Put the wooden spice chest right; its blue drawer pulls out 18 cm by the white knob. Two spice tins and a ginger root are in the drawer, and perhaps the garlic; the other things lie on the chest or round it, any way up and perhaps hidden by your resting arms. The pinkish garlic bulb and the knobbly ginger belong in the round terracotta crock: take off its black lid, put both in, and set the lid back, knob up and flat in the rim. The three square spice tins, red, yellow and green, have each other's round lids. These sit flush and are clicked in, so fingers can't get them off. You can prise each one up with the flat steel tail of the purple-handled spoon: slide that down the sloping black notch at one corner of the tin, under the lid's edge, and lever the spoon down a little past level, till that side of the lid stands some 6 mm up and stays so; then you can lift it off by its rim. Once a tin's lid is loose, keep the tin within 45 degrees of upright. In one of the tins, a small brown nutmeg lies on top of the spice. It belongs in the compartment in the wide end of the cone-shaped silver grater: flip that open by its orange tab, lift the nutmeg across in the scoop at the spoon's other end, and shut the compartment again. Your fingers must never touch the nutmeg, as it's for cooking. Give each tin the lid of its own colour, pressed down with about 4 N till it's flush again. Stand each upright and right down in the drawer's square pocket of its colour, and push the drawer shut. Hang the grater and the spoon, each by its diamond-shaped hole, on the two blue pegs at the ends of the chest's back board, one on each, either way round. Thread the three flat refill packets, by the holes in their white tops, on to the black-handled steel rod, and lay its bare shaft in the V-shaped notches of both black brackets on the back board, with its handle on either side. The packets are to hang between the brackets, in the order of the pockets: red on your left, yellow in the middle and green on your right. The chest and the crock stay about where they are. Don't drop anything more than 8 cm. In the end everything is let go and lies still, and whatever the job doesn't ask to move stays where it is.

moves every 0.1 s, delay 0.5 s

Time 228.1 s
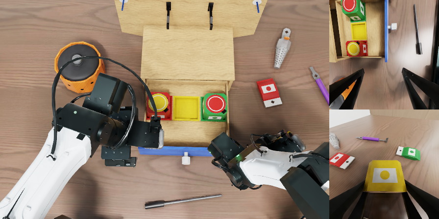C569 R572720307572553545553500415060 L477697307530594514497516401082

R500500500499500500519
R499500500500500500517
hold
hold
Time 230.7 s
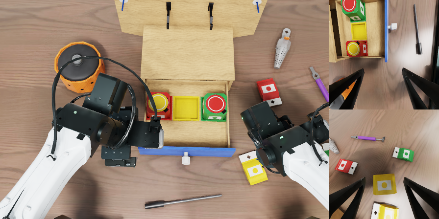C569 R576707307551582526546500411078 L477697307530594514497516401082

R484495507485492542500
R485493509486493543500
R486491510487494543500
R484497510490495539500
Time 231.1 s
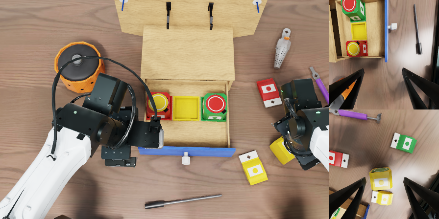C569 R577708306521598504546494411078 L477697307530594514497516401082

R483502508493496534500
R485509507498497524500
R490513509503498516500
R493508509505499510500
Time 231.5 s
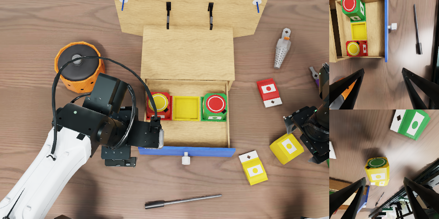C569 R577708305482596478549489414078 L477697307530594514497516401082

R495502506504500507500
R496499503503501506500
R496499503503502505500
R496499503502502505500
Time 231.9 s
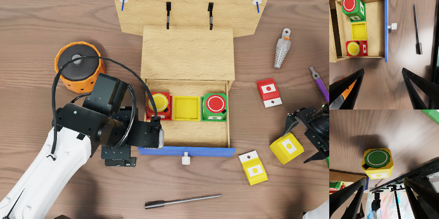C569 R574712305460586467554493416078 L477697307530594514497516401082

R496499503502502505500
R497499502502501504500
R498499501501501503500
hold
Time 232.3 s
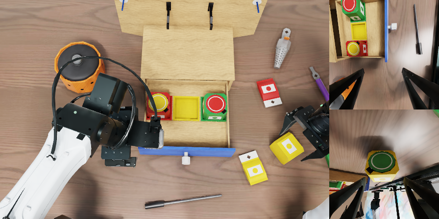C569 R573713306459586468555495417078 L477697307530594514497516401082

hold
hold
hold
hold
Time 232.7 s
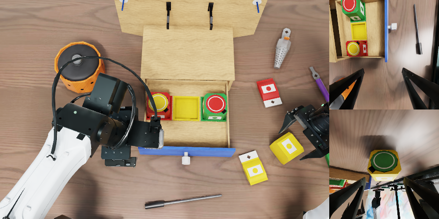C569 R573713307456585471554499416078 L477697307530594514497516401082

R500507497
R499512496498500500500
R499511495
R499511496
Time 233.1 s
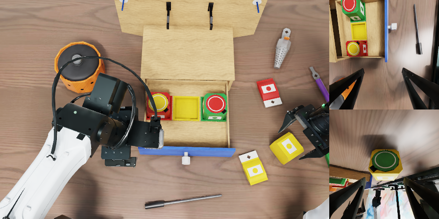C569 R572713307455584471554500416078 L477697307530594514497516401082

R500510498
R500510498
R500507497
R500506499
R501507500
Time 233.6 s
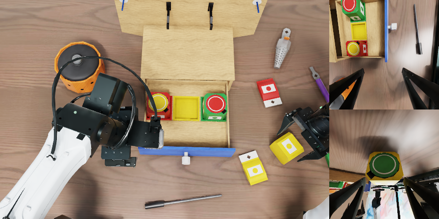C569 R572716306454584470554499416078 L477697307530594514497516401082

R501509501
R501508500500500499500
R500505499
R500502498
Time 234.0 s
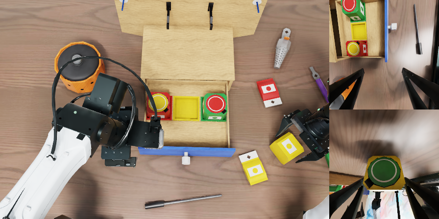C569 R572719306454584470554499416078 L477697307530594514497516401082

hold
hold
hold
R501500499500500500460
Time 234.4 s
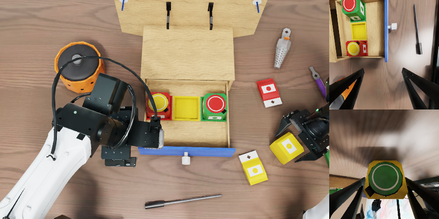C569 R572721307455584471554500416078 L477697307530594514497516401082

R501500499500500500460
R501500500500500500460
R501500500500500500460
R501500500500500500460
hold
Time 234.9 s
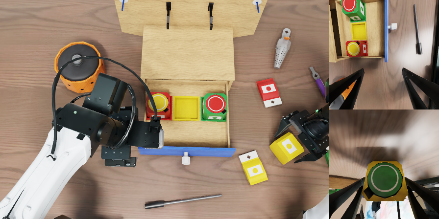C569 R572721307454584470554499416059 L477697307530594514497516401082

hold
hold
hold
R502495504502500499490
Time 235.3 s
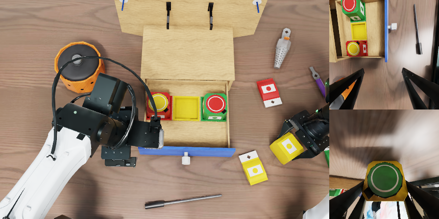C569 R572721307454584471553499415060 L477697307530594514497516401082

R503490509504500498490
R501481509504499498490
R498472508504497498490
R497467507506495498490
R497467507510494497490
R497473510517489496490
R498479513523484496490
R497485514529478496490
R494489511531474496490
R495491510532473496490
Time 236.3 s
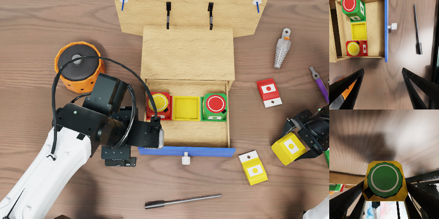C569 R572716305455584469555499416060 L477697307530594514497516401082

R498491509532473495490
R499491509532473495490
R498491510533472495490
R495492510533471495490
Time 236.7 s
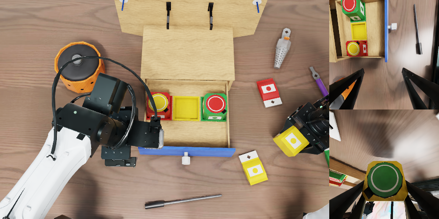C569 R572712310463592487568517429060 L477697307530594514497516401082

R493492510533471496490
R492492510533470497490
R491492511534470497490
R489495510533469497490
